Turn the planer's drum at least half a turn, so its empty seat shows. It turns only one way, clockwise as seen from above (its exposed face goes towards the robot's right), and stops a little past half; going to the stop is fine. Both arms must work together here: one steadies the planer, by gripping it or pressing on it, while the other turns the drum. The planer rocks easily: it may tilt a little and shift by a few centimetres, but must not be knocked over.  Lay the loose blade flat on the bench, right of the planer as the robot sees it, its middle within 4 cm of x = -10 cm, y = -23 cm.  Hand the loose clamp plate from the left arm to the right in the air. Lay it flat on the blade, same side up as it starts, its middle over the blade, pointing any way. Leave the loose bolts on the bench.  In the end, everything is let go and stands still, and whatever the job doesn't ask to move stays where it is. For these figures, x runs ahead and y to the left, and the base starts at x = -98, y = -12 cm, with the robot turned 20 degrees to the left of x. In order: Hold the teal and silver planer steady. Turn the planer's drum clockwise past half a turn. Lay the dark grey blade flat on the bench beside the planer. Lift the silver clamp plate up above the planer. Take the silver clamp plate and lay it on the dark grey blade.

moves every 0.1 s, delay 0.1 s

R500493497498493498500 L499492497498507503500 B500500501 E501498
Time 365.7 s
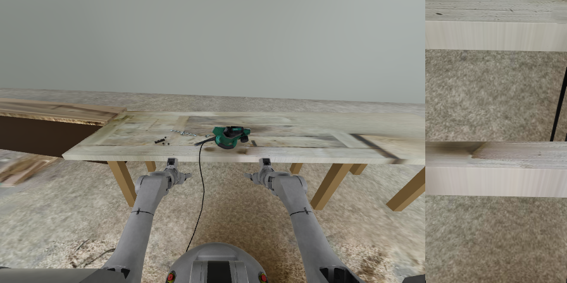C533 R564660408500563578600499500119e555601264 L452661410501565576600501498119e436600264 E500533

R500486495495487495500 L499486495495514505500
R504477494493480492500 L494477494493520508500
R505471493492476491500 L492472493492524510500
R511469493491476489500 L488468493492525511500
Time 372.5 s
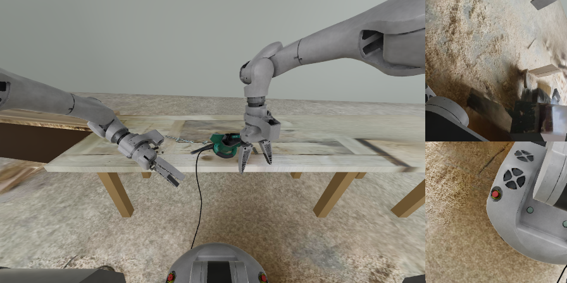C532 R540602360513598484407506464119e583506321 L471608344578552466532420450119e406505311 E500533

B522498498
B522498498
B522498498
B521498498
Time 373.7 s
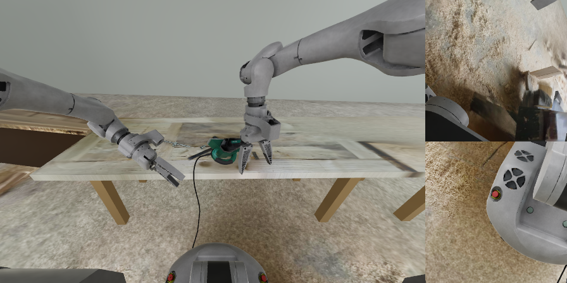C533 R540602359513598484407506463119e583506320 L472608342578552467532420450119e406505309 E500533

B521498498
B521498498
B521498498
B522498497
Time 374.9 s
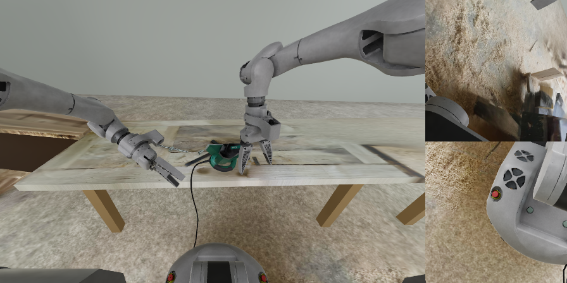C533 R542597356513598484407506464119e584501318 L473603340578552466532420450119e408500307 E500533

B522498498
B522498498
B522498498
B521498498
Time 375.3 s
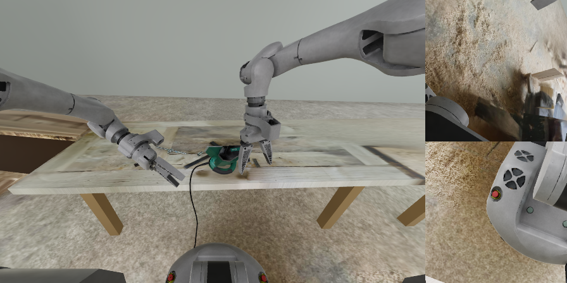C532 R543600360513598484407506464119e586504321 L474606344578552466532420450119e409504311 E500533

B521498498
B521498498
B521498497
B522498497
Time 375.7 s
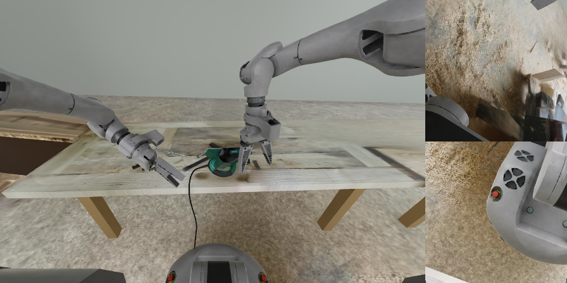C532 R541598359513598484407506464119e584502320 L472604343578552466532420450119e407501310 E500533

B522498497
B522498498
B522499498
B521499498
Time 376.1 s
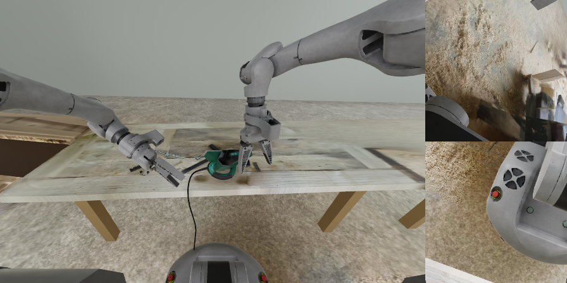C532 R539597359513598484407506465119e582501320 L471602344578552465531420449119e405500311 E500533

B521499498
B521498498
B521498498
B522498497
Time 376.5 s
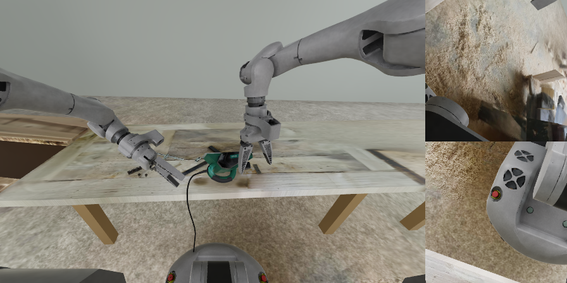C533 R541599357513598484407506464119e584503319 L473605341578552466532420450119e407503308 E500533

B522498498
B522498498
B522498498
B522498497
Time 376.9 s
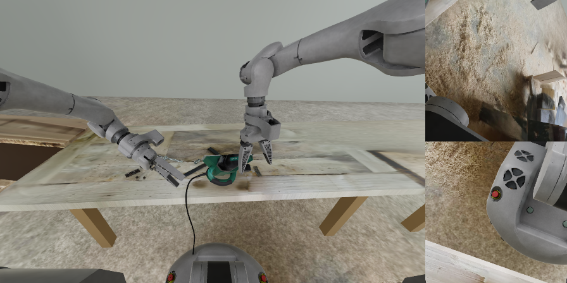C531 R540595359513598484407506464119e582499320 L471600343578552466532420449119e406498311 E500533

B521498498
B521498498
B521498498
B521498497
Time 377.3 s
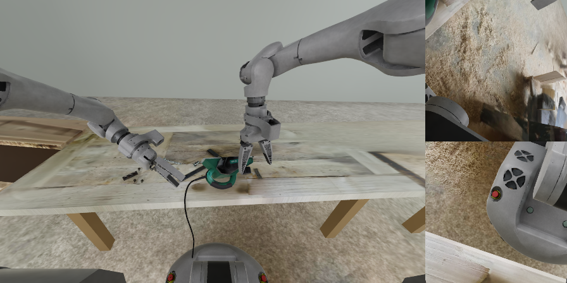C532 R540596362513598484407506464119e583501323 L472602346578552466532420449119e406500314 E500533

B522498497
B522498498
B522498498
B522498498
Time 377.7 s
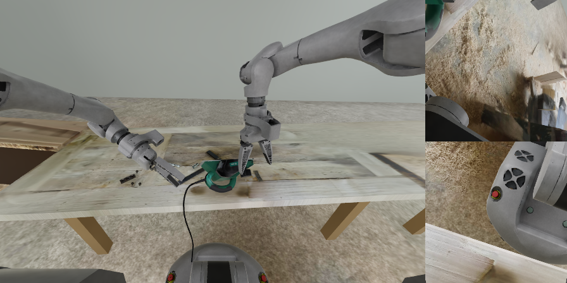C532 R541600358513598484407506463119e584504319 L472605341578552466532420450119e407503308 E500533

B521498498
B521498498
B521498498
B521498497
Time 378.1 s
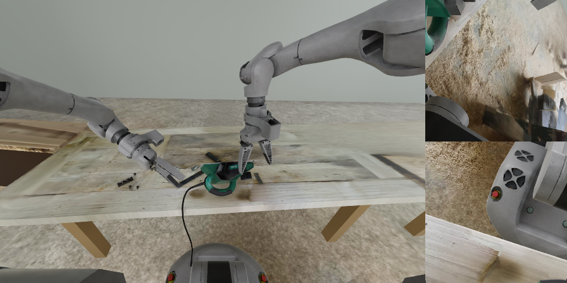C532 R541603361513598484407506464119e584507322 L473608345578552466532420450119e407506312 E500533

B522499497
B522499498
B522499498
B522498498
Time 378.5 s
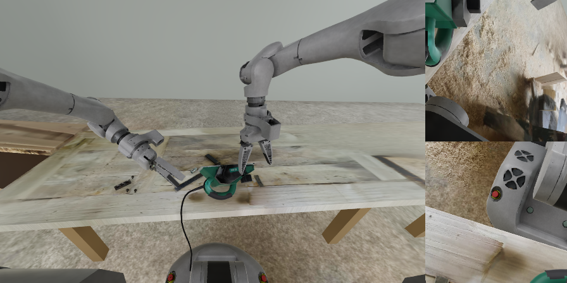C533 R541600360513598484407506463119e585504322 L473606343579552467532420450119e408504310 E500533

B522498498
B521498497
B521498497
B521498498
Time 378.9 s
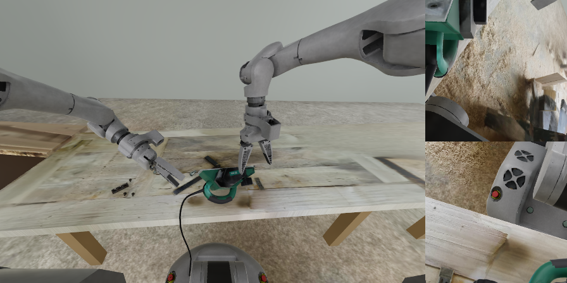C533 R545601355513598484407506464119e588505316 L477607339578552466532420450119e411505306 E500533

B521498498
B522498498
B522498498
B522498498
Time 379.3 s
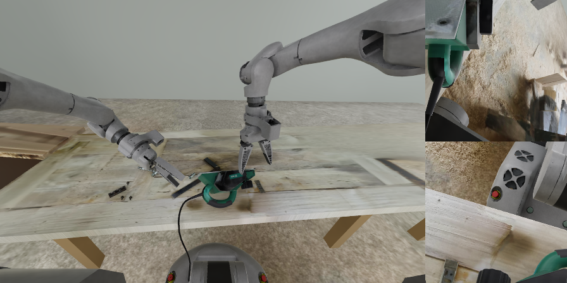C532 R541595360512598484407506465119e583499321 L472601345578552465531420449119e406499313 E500533

B522498497
B522498497
B522498498
B521498498
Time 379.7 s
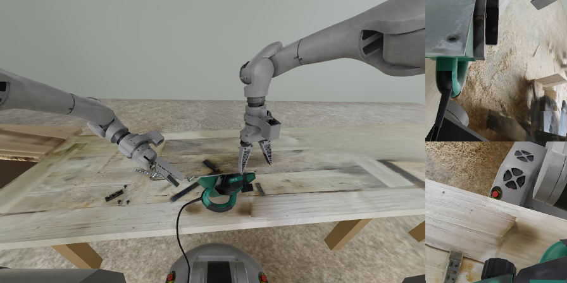C533 R538598358513598484407506464119e581502319 L470603342578552466532420450119e404501309 E500533

B521498498
B521498497
B521498498
B522499498
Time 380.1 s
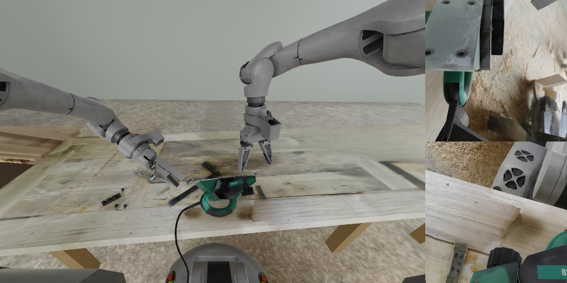C532 R541597359513598484407506465119e584501320 L473603343578552465531420449119e407501311 E500533

B522499498
B522499498
B522498498
B522498497
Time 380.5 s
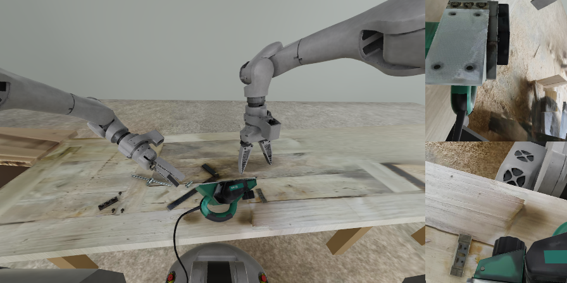C532 R542599358513598484407506465119e584503318 L473605342578552465531420449119e407503310 E500533

B521498497
B521498498
B521498498
B521498498
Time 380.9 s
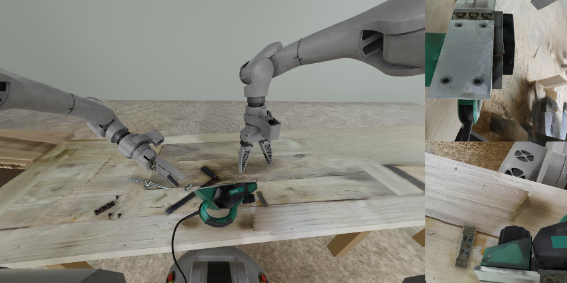C532 R546601361513598484407506464119e589505323 L478607345578552466532420450119e412504313 E500533

B522498498
B522498497
B522498497
B522498498
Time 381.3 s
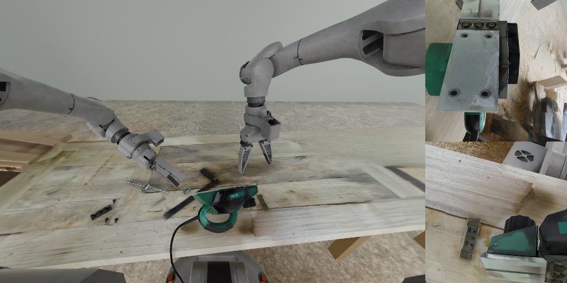C533 R538598359513598484407506463119e581502321 L470604342578552467532420450119e405502309 E500533

B517499498
B512499499
B507499499
hold
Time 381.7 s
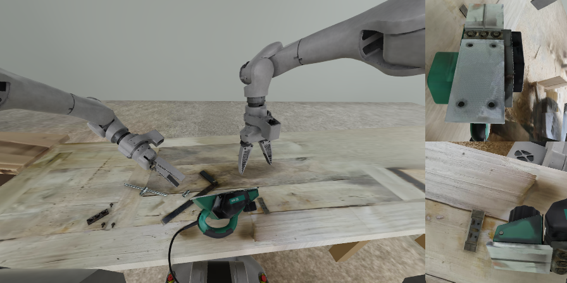C532 R542599358513598484407506464119e585503319 L474605342578552466532420450119e408503309 E500533

hold
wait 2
R495508501 L504510498
R491516503 L508520496500501499500
R487525503 L517528492500502499500
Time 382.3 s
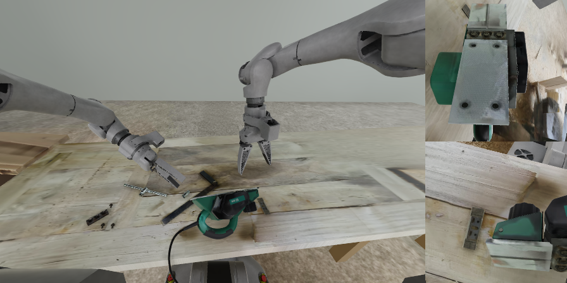C532 R540601358513598484407506464119e583505319 L475608340578552466531420450119e409505309 E500533

R485529503e482513507 L523533490500502499500
R487525502e482509506 L527528486
R491517503 L529523485
R496510501 L524514488e497510500
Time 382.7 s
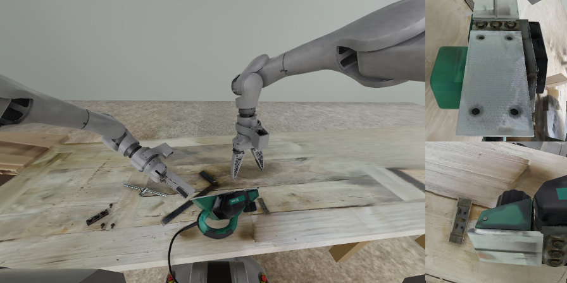C532 R535610360512598484407506464119e579508321 L484620336578552465530419449119e410510312 E500533

R499505500 L518510491e496509499
R500502500 L507508494499500500460
L501504496499500500460
L500501499500500500461
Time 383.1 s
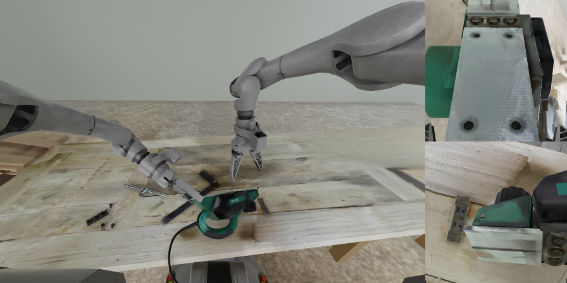C532 R535611360513598484407506464119e578510322 L489622334578551464530419449085e409513312 E500533

L500500500500500500476
L500500500500500500476
L500500500500500500476
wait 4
R500504500
R500508500500500499500
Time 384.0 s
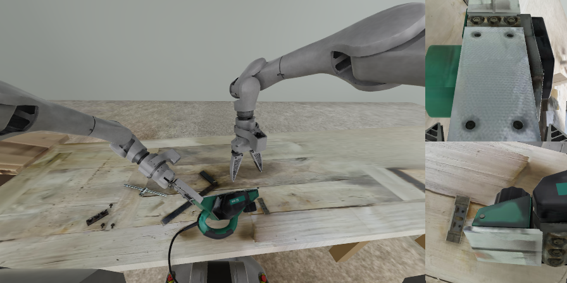C532 R535612360513598484407506464119e578510322 L489622334578551464530419449085e409513312 E500533

R500510500
R500510501501500498500
R500510501
R499511499
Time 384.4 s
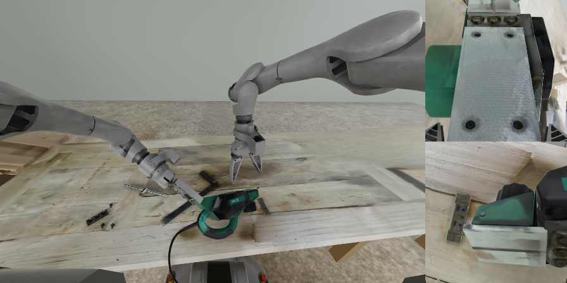C532 R536615360515598485407508464119e577512322 L489622334578551464530419449085e409513312 E500533

R499511499500500499500
R499510499500500498500e495501501
R500510500e495500501
R501510501501499498500
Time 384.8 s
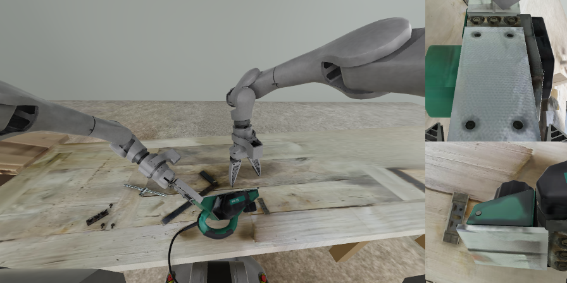C532 R535620360516598485407509464119e576514323 L489622334578551464530419449085e409513312 E500533

R501510501
R501511500501499499500
R500511500501500499500
R499510499501500499500
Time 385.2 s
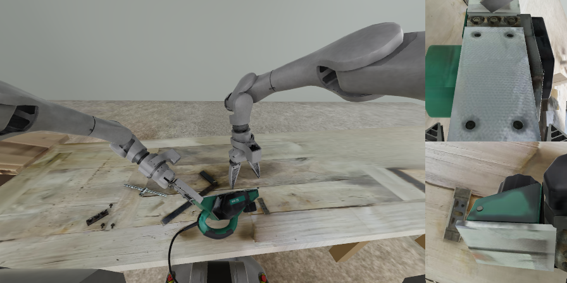C532 R535624361517598487408512464119e575515323 L489622334578551464530419449085e409513312 E500533

R501507497
R501505495
R502502495
R504500496
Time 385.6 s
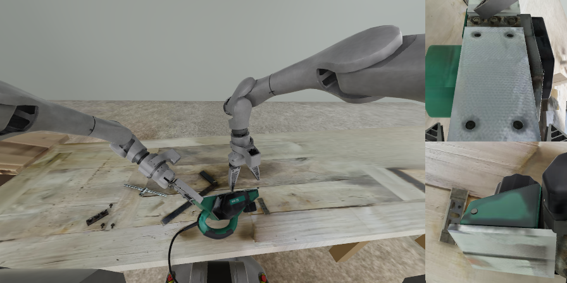C532 R535626359518597487408512463119e576516323 L489622334578551464530419449085e409513312 E500533

R505497497
R505496498
R507496497
R508496496
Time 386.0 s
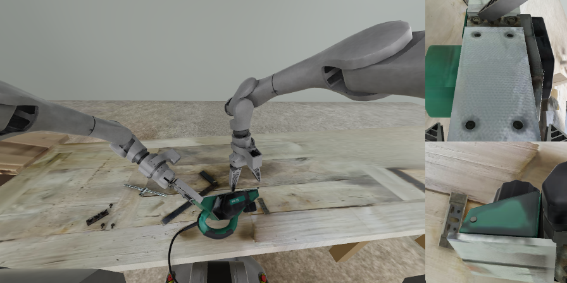C532 R536625358518598487408512464119e578514322 L489622334578551464530419449085e409513312 E500533

R510496495
R510497495
R510497494
R510496493
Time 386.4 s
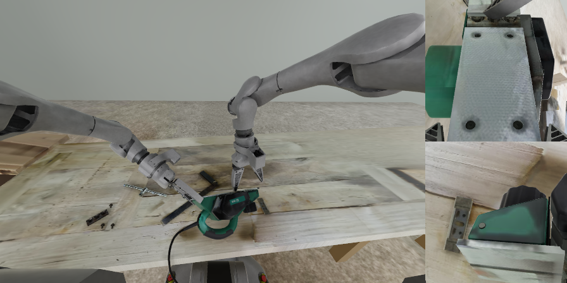C532 R539624357518598488408512464119e580512322 L489622334578551464529419449085e409513312 E500533

R505495498
R501494503
R499494503
R497496503
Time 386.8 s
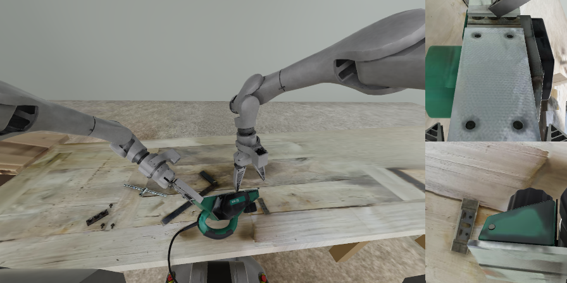C532 R540623358518598488408513464119e581512322 L489622334578551464529419449085e409513312 E500533

R495497504
R494498505
R492501502
R491504499
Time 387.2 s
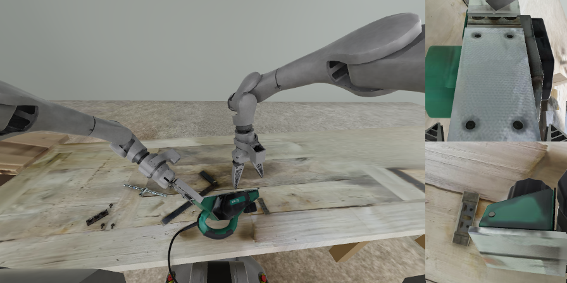C532 R538622361518598488408513464119e578513322 L489622334578551464529419449085e409513312 E500533

R490505498
R490505499
R490505499498500501500
R490505498
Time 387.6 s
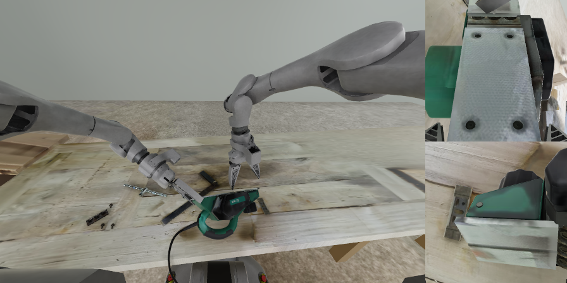C532 R535624361518598488408512464119e574515323 L489622334578551464529419449085e409513312 E500533

R491506498
R491505498
R495505494
R498505490
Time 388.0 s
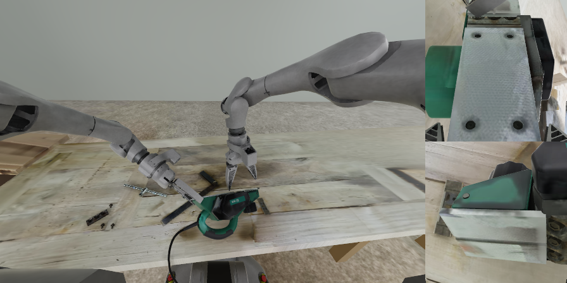C532 R532626361518597487408512463119e572518324 L489622334578551464529419449085e409513312 E500533

R499503494
R501500497
R502499496
R503499496
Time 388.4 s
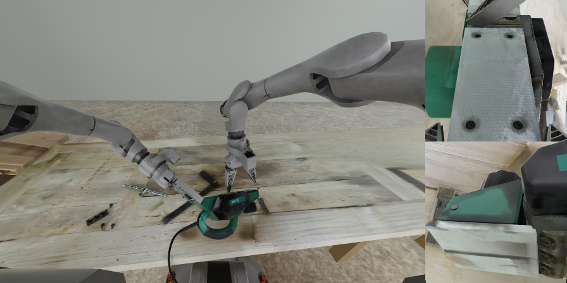C532 R532628358517597486408511463119e574517323 L489622334578551464529419449085e409513312 E500533

R504498495
R506497496
R508495498
R510494499
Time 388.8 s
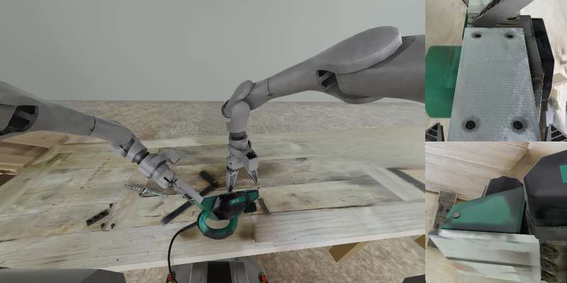C532 R533627357517598486407511464119e576516323 L489622334578551464529419449085e409513312 E500533

R511494499
R512494499
R512494499
R513495499
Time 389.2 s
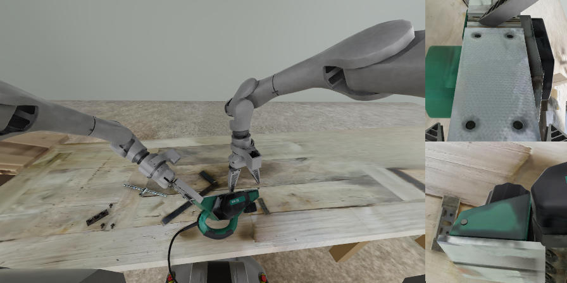C532 R535626356516598486407510464119e579514322 L489622334578551464529419449085e409513312 E500533

R514495498
R514496497
R514497496
R512498496
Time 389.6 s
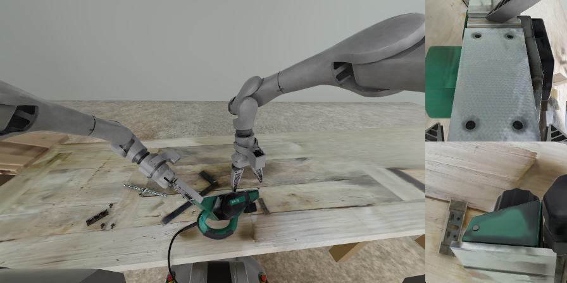C532 R538624356516598487407510464119e581512322 L489622334578551464529419449085e409513312 E500533

R510498496
R508498495
R505496499
R502494503
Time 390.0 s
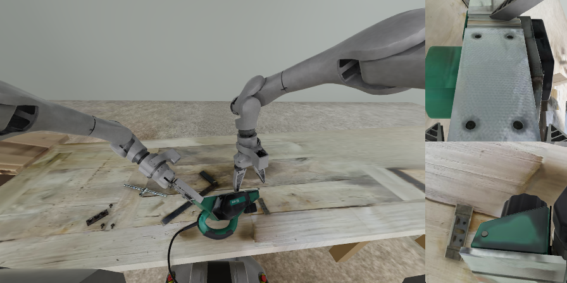C532 R540624355517598487407511464119e582511321 L489622334578551464529419449085e409513312 E500533

R499493504
R498495503
R498497502
R498498502
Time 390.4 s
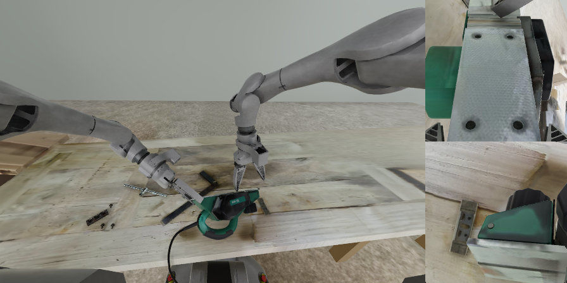C532 R540622358518598487408512464119e581511322 L489622334578551464529419449085e409513312 E500533

R497499501
R496498501
R496498501
R497498501
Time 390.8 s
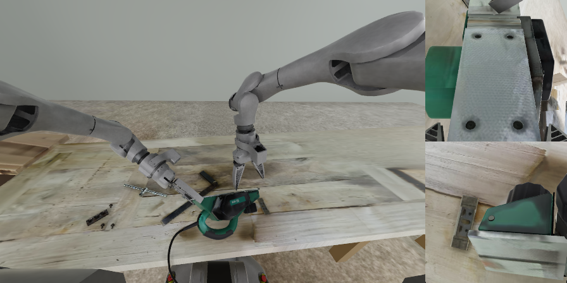C532 R539621359518598487408512464119e579512322 L489622334578551464529419449085e409513312 E500533

R498499499
R498499497
R498499497
R498499497
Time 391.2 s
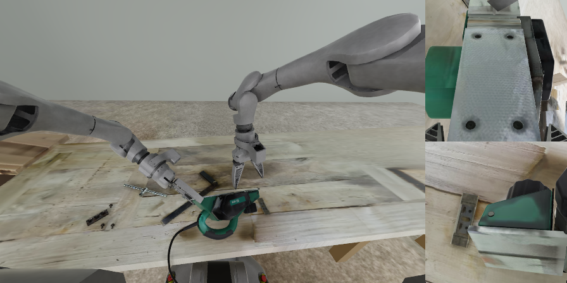C532 R538621359518598487408512464119e578512322 L489622334578551464529419449085e409513312 E500533

hold
hold
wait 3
R498503502501500499500
R496505503502500497500
